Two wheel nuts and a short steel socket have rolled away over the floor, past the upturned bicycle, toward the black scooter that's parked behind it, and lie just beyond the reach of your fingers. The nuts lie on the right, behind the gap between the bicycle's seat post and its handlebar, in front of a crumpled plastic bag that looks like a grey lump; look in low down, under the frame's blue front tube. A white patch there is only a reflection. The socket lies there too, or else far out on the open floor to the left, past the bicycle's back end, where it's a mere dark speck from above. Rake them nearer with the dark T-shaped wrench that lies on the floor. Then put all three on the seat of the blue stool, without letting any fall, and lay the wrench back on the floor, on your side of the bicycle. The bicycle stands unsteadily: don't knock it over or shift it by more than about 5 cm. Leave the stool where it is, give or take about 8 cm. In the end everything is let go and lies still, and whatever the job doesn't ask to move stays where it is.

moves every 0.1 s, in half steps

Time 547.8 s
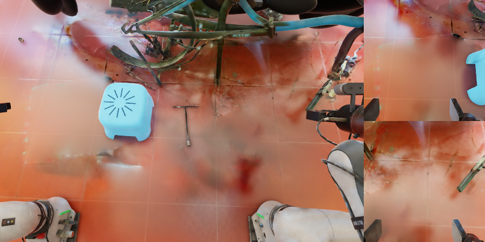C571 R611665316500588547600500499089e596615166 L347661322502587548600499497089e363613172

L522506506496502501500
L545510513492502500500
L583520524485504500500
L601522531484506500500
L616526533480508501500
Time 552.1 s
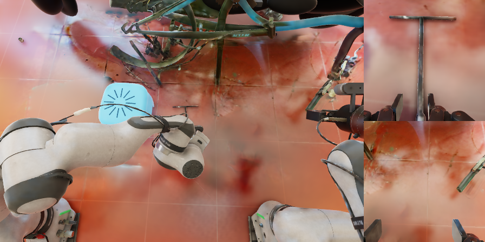C571 R611665316500588547600500499089e596615166 L503752320497584555600500506036e414621269

L505512509500500500495
L505508509500500500495
L506508507
L504510507
L503512505
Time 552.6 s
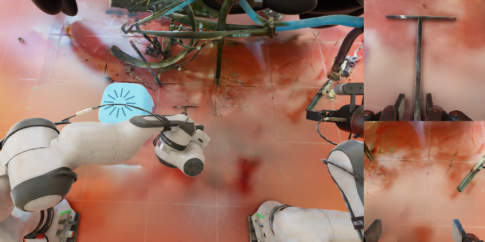C571 R611665316500588547600500499089e596615166 L503754322497584555600500506031e415623270

L503512503
L502510501
L502506501
L502506501
L502508501
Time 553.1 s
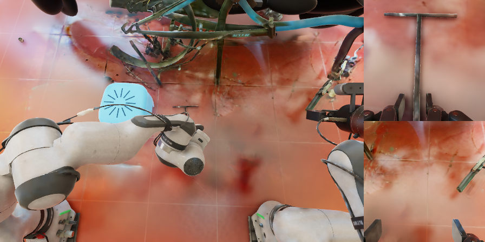C571 R611665316500588547600500499089e596615166 L504756323497584554600500506031e416625270

L502508499
L502506499
L502506499
L502506501
L502508501
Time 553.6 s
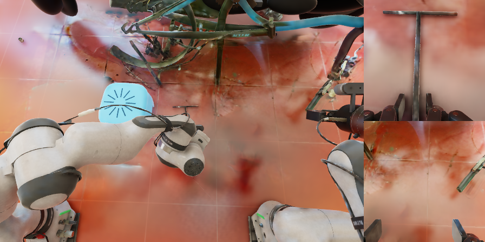C571 R611665316500588547600500499089e596615166 L504757323497584555600500506031e416626271

L500508500
L500510500
L500500500
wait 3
L500500500500500500469
L500500500500500500469
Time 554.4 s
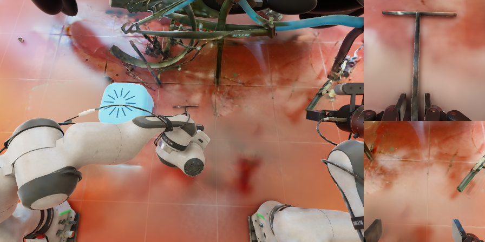C571 R611665316500588547600500499089e596615166 L504757323497584555600500506028e416626271

L500500500500500500472
L498500499500500500483
L498500499500500500489
L498500499500500500489
L500500500500500500489
hold
L502482499
L506466500
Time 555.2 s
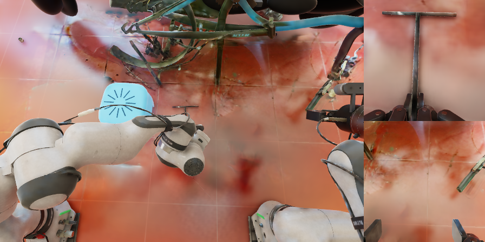C571 R611665316500588547600500499089e596615166 L504756323497584555600500506011e416625270

L509446502
L509440502
L506454500
L504468501
L502486501
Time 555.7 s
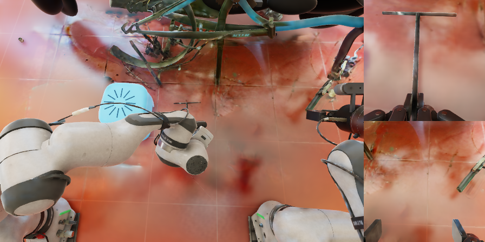C571 R611665316500588547600500499089e596615166 L506745323497584555600500506011e413620268

L500494500
L500496500
L501496502
L502494501
L502494501
L502496501
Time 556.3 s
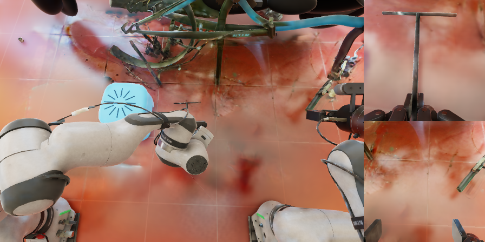C571 R611665316500588547600500499089e596615166 L506745323497584555600500506011e413620268

hold
hold
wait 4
L489480511
L479460522
L456426538
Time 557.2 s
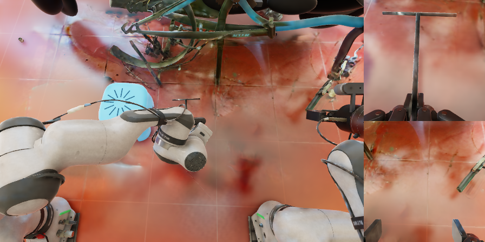C571 R611665316500588547600500499089e596615166 L503739327497583556600500506011e409616268

L445412542
L432404547496500501490
L428404548
L422408548
L417410547496500499490
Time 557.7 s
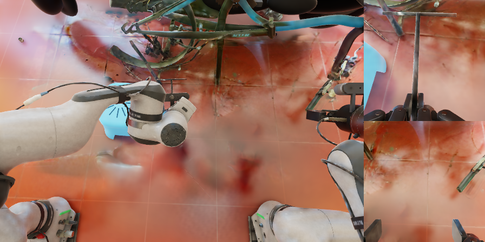C571 R611665316500588547600500499089e596615166 L486714341496584555600501506011e393601263

L409418541494498500490
L406422542494498500490
L398436535494498500490
L397448532493496498490
L389464525493494498490
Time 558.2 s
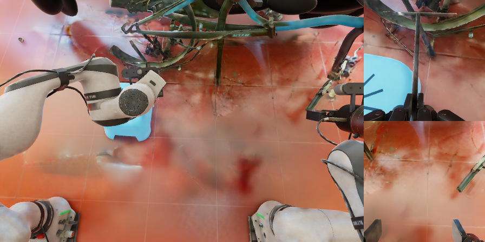C571 R611665316500588547600500499089e596615166 L459696352494586550600501510011e377592253

L386472522493494498490
L380486517493494498490
L375494521493494496490
L374504525495494495490
L375508529497494497490
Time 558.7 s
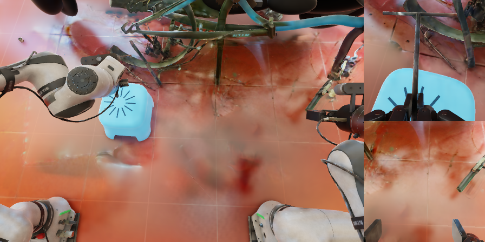C571 R611665316500588547600500499089e596615166 L427694359492589545599501516011e367588243

L379510534499494498490
L379512536499494498490
L378516541499494496490
L379518543499494496490
L383520543499494498490
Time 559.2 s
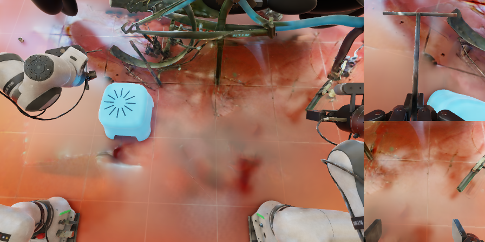C571 R611665316500588547600500499089e596615166 L394698369490589544598501522011e362587244

L384522547
L387524549502496499490
L383524552503494497490
L383526552504494499490
L386528553504494499490
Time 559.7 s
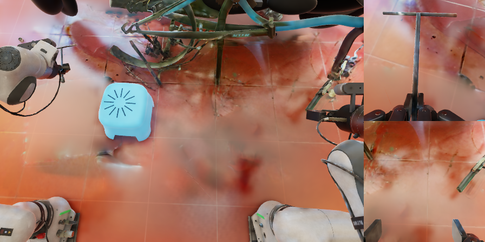C571 R611665316500588547600500499089e596615166 L362705381487589544596501527011e359590254

L386528555502494499490
L387528557502494499490
L385526557504496499490
L384528556504496499490
L384528556504494499490
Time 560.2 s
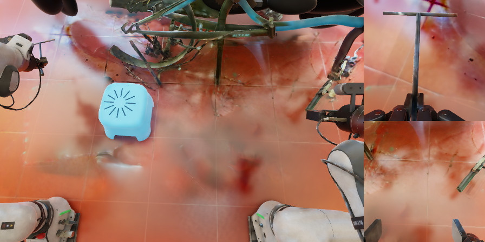C571 R611665316500588547600500499089e596615166 L331713394484588545595501532011e353596269

L387528557504494499490
L387526559504494499490
L384528556504494499490
L383526558504494501490
L385528559504496501490
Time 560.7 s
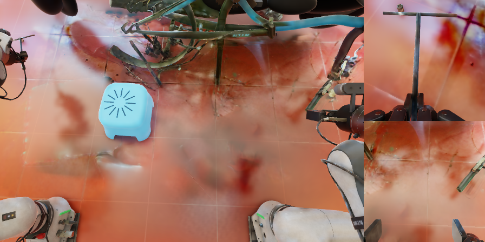C571 R611665316500588547600500499089e596615166 L301721408481587546593501537011e342607284

L389528556504496499490
L392526553502494499490
L411518546
L428514542502496501490
L452508529
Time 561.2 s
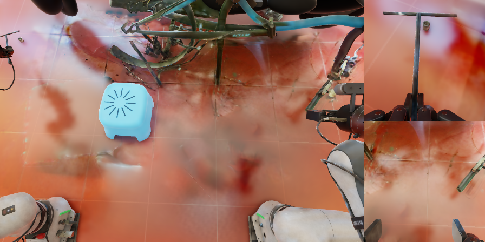C571 R611665316500588547600500499089e596615166 L277728419479586547592501540011e331621293

L461508519
L484502510
L496496507
L501496502
hold
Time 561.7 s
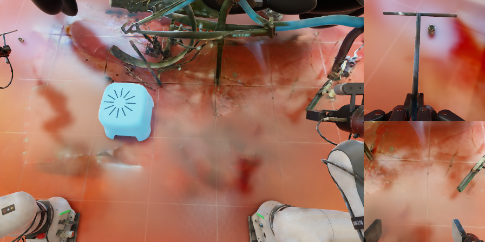C571 R611665316500588547600500499089e596615166 L274729421479586547592501540011e329624295

hold
hold
hold
hold
hold
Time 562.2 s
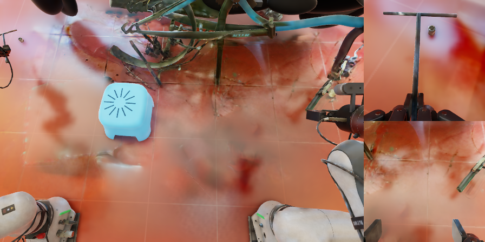C571 R611665316500588547600500499089e596615166 L273728421479586547592500540011e328626295

hold
L494518516
L485538531
L475564554502498499490
L469572564
L471568562
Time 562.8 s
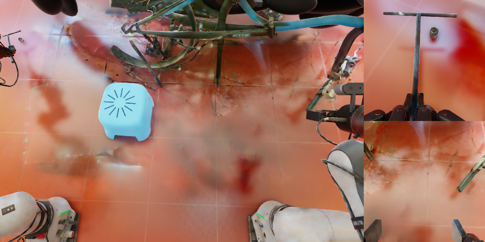C571 R611665316500588547600500499089e596615166 L269741430479585548591500541011e326640301

L473562555
L483550536496498499490
L491542519493498498490
L498524507
L499514502
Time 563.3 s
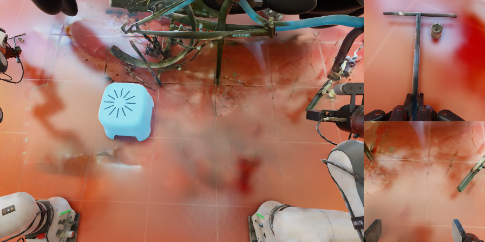C571 R611665316500588547600500499089e596615166 L266752437480587545591500541011e324657306

L501510489
L506506482
L512502468
L516498460
L523500440
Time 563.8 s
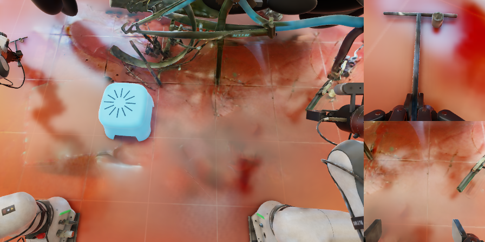C571 R611665316500588547600500499089e596615166 L269753430480587545591500542011e325649304

L530500426
L536500410
L539500407
L539500405498500499490
L539500407
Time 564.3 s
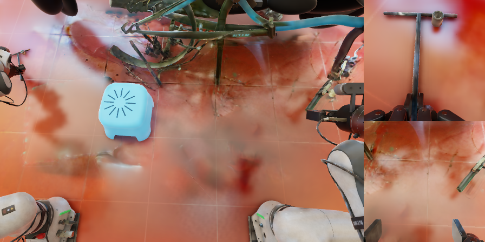C571 R611665316500588547600500499089e596615166 L277753410480587544591500542011e327631298

L538498409
L538498409
L540498409
L540494411498500499490
L540492409496500499490
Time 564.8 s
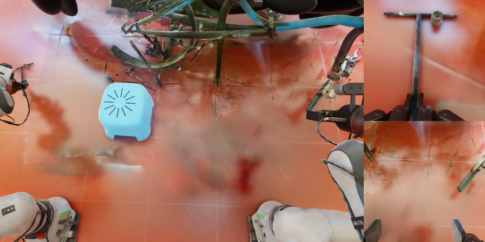C571 R611665316500588547600500499089e596615166 L287753384481588543591500542011e332616289

L538492409496500499490
L538492411496500499490
L540492411493500498490
L536488416493500498490
L535488422495500497490
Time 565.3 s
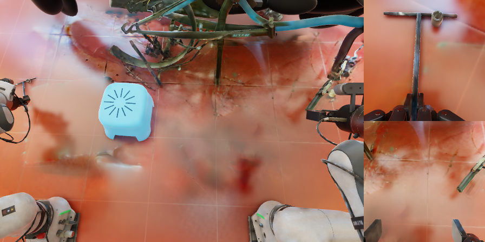C571 R611665316500588547600500499089e596615166 L297751362482591538591500542011e336606280

L526492441496500499490
L518496458
L509496485
L504498499
hold
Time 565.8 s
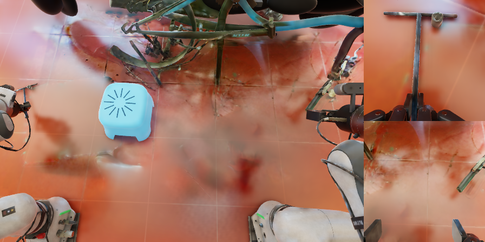C571 R611665316500588547600500499089e596615166 L300750354482591537591501542011e339602275

hold
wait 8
L498476507
L495452514
L522430519499504498490
L552430517498506499490
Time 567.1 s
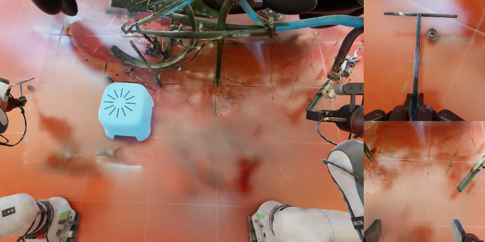C571 R611665316500588547600500499089e596615166 L302740358483591537591501541011e342597269

L591438517498510499490
L608438517499510498490
L613436513499510498490
L608434511500510500490
L612436510498512501490
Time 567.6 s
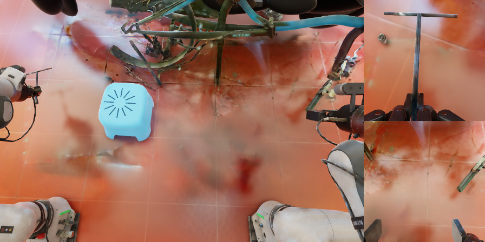C571 R611665316500588547600500499089e596615166 L331723363488592538595500531011e353590255

L616438508498512501490
L617442506498510501490
L618444508500510500490
L619448504500512500490
L618450502500512500490
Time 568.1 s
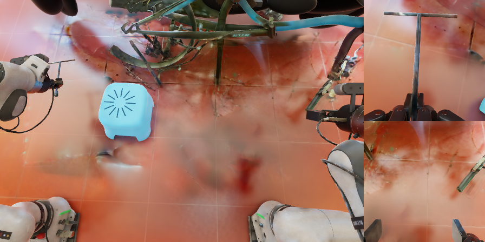C571 R611665316500588547600500499089e596615166 L363709365493592539598499520011e356587243

L621454497500510500490
L623456496501510502490
L624460492501510502490
L624462490501510502490
L623466486501510502490
